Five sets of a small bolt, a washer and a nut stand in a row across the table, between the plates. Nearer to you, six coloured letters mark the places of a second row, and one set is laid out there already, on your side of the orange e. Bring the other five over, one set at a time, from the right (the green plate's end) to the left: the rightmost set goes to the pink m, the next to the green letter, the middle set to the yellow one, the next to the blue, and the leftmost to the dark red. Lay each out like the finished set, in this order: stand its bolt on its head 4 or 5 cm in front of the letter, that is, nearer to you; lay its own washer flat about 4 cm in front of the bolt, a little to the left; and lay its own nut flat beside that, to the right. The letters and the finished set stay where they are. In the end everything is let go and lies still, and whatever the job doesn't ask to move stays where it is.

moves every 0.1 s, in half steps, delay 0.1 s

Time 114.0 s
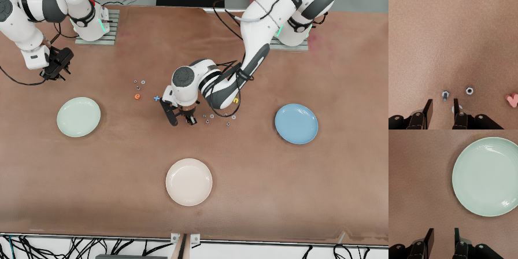C572 R365720382500600501448501414032e366587480 L496748343500600500457500590032e584631406

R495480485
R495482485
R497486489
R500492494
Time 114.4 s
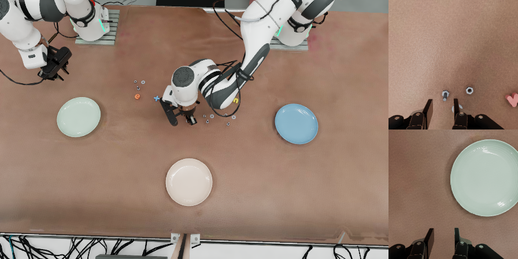C572 R365718380500600500450500414032e365587481 L496748344500600500457500590032e584631406

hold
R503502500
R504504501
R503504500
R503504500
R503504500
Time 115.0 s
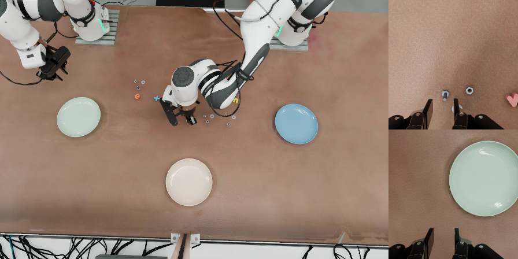C572 R365717380500600500450500413032e365587481 L496748344500600500457500590032e584631406

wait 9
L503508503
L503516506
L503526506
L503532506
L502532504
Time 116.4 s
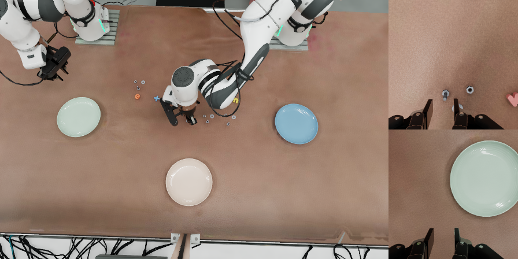C572 R365717380500600501450501413032e365587481 L497749344501600500457500590032e584631406

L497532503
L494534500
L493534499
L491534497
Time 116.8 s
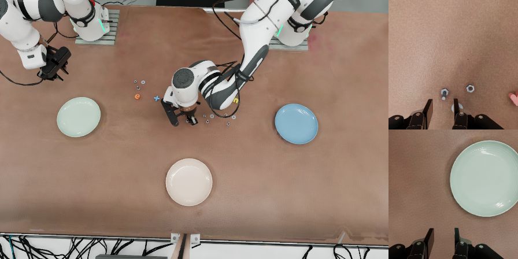C572 R365717380500600501450501413032e365587480 L498751345502600501457500590032e584632406

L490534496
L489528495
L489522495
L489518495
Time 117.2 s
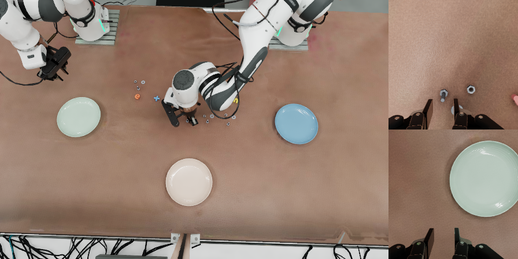C572 R365717380500600500450500413032e365587480 L498753345502600502457500590032e583633406

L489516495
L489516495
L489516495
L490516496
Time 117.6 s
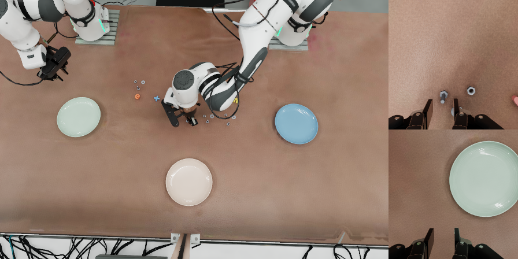C572 R365717379500600500450500413032e365587480 L497754344501600501457500590032e583633406

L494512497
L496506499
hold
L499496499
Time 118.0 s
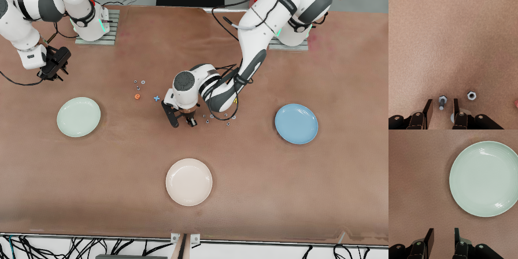C572 R365717379500600500450500413032e365587480 L497756344500600500458500591032e583634405

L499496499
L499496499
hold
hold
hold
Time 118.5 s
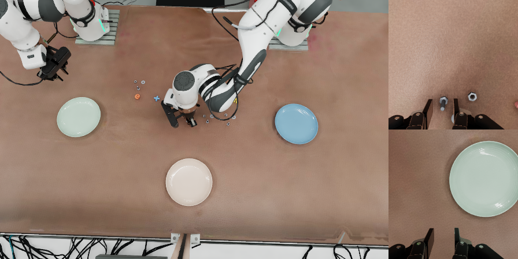C572 R365717379500600500450500413032e365587480 L496755344500600500457500590032e583634405

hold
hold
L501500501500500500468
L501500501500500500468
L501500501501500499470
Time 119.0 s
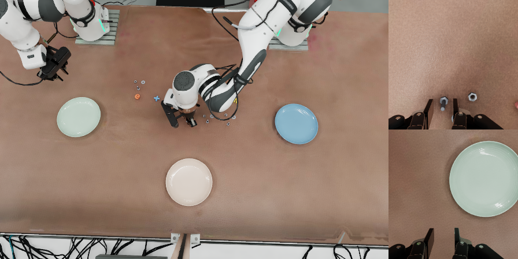C572 R365717379500600500450500413032e365587480 L496755344500600500457500590015e583634405

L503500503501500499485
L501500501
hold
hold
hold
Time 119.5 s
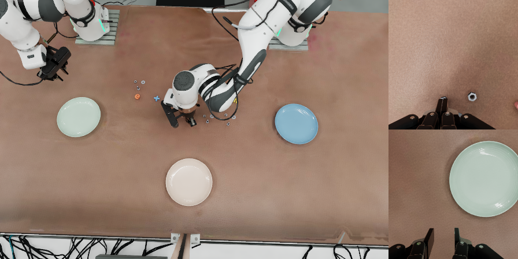C572 R365717379500600500450500413032e365587480 L497755344501600500457500590004e583634405

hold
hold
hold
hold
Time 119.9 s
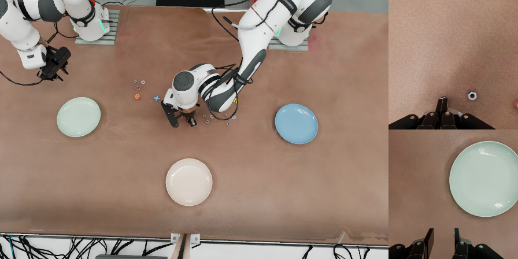C572 R365717380500600500450500413032e365587480 L497755344501600500457500590004e583634405

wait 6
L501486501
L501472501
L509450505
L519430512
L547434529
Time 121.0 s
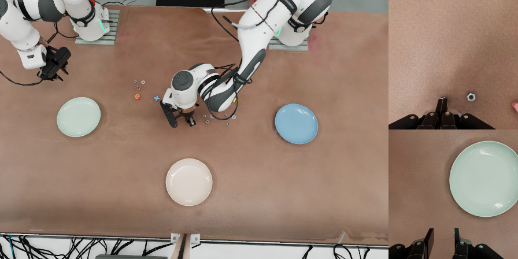C572 R365717380500600500450500413032e365587480 L495752344501600500457500590004e584632406

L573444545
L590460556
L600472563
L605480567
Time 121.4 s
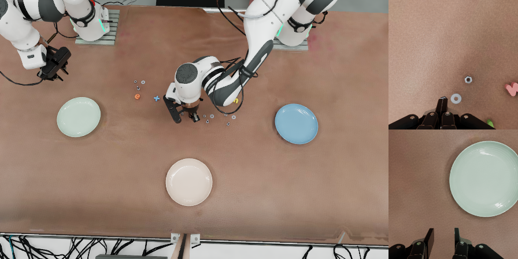C572 R365717380500600500450500413032e365587480 L501747347502600500458501591004e587626408

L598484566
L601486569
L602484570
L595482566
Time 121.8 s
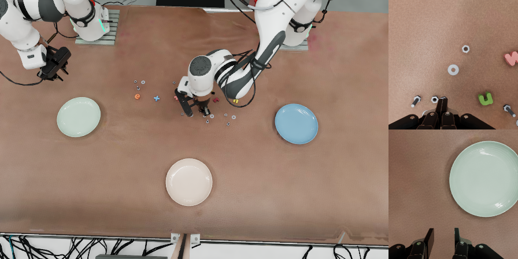C572 R365717380500600500450500413032e365587480 L514747355503600501458501591004e594615411

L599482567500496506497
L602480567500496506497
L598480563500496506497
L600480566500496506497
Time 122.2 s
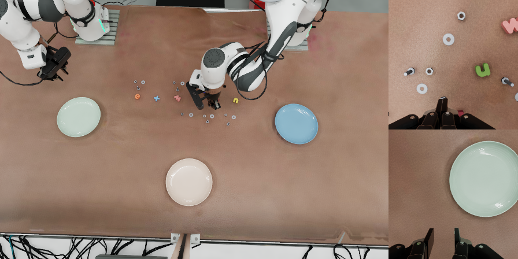C572 R365717380500600500450500413032e365587480 L526747362503600501458501591004e600608416

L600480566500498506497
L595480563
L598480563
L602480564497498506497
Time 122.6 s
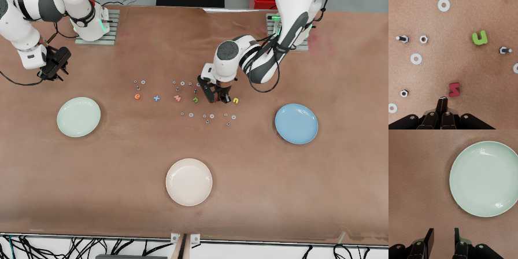C572 R365717380500600500450500413032e365587480 L535747369503600501458500591004e604603420

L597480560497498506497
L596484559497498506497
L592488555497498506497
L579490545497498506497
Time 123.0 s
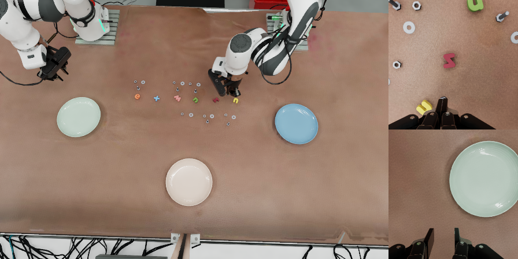C572 R365717380500600500450500413032e365587480 L546748376503600501458500591004e608598426

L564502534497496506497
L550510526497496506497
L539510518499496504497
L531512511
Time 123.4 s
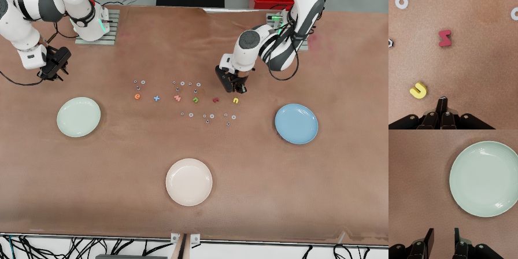C572 R365717380500600500450500413032e365587480 L553750381502600502458499591004e610596429

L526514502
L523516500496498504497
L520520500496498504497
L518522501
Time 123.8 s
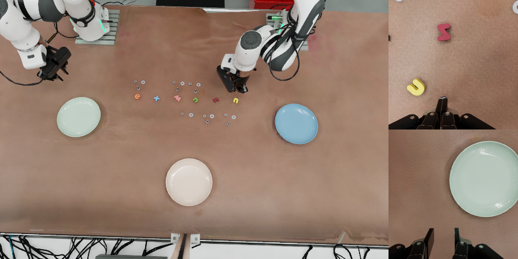C572 R365717380500600500450500413032e365587480 L554752381502600502458499591004e610596428

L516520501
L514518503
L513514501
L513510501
